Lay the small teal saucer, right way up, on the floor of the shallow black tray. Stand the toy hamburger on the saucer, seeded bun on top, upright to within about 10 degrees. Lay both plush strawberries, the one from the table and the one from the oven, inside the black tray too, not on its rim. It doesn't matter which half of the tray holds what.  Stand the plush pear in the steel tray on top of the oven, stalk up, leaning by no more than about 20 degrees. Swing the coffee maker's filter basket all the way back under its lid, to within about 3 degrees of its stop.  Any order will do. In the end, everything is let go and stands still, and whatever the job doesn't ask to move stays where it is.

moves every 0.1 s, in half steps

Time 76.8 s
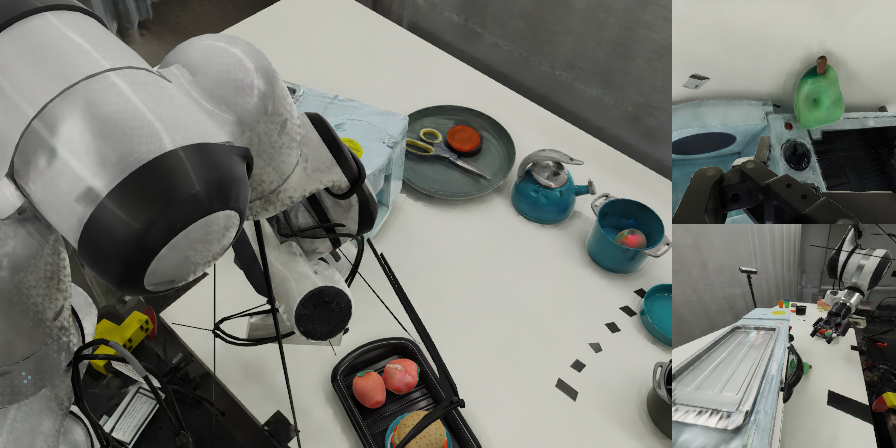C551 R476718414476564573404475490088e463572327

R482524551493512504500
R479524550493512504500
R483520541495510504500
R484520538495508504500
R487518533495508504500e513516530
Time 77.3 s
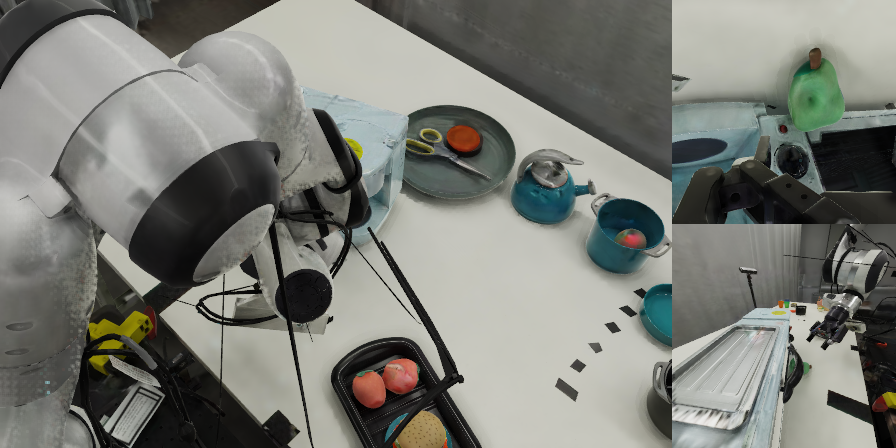C551 R472720420479564573404474495088e466575330

R488518531492508502500e508514533
R489518526492508502500
R490516524492506502500
R492516521492506502500
R494518521494508502500
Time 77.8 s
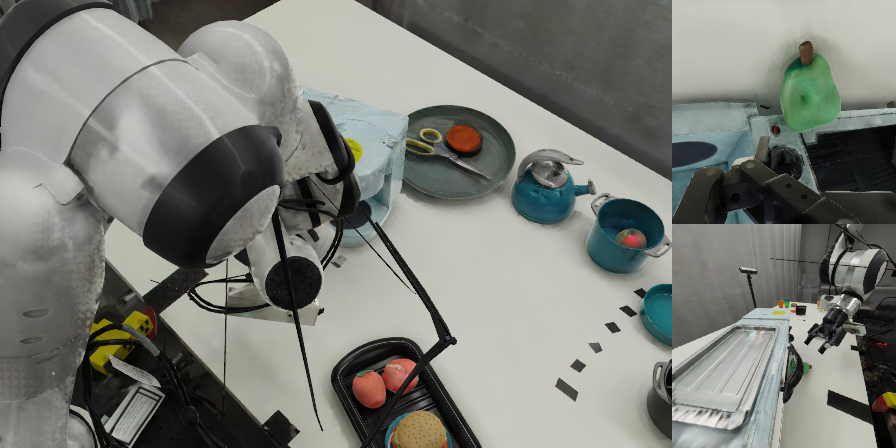C551 R469721424479565573404473497088e466576333

R493518519494508502500e502510529
R496518514494506502500e502510527
R497516511494504502500
R500510508494504502500
R502510508494506502500
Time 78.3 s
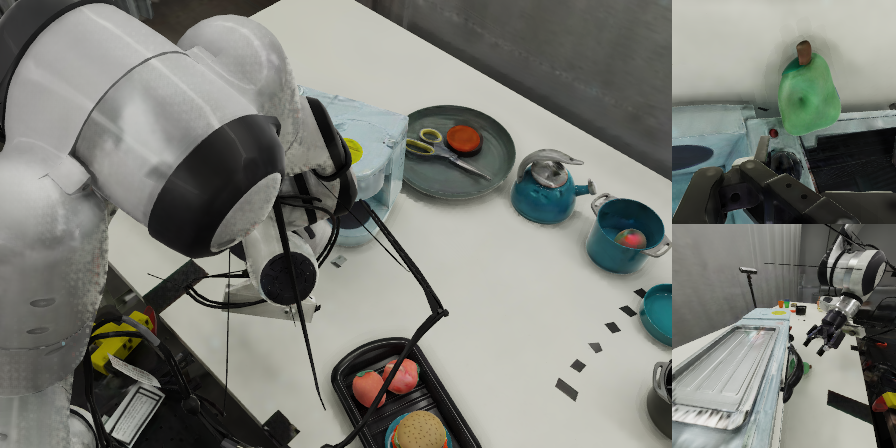C551 R468722426480566572404473498088e466577336

R502510506495506504500
R501510504495506504500
R499510502495504504500
R499508502
R499504502
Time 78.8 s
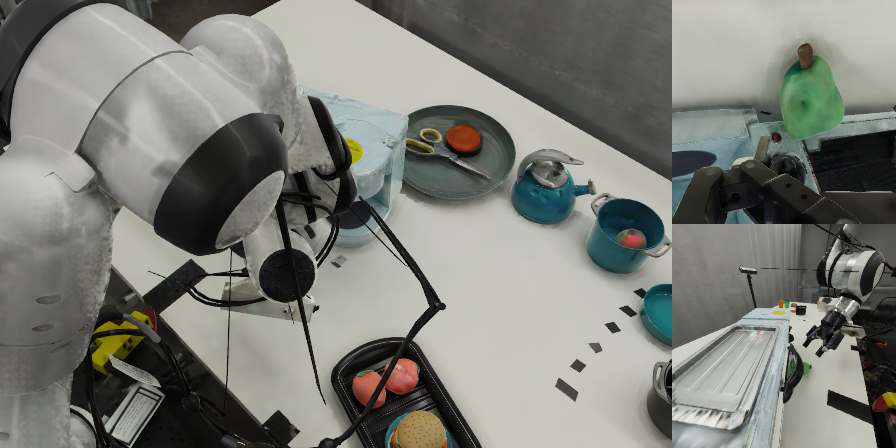C551 R468723426480567572404472500088e467577337

hold
hold
hold
hold
hold
R498514509
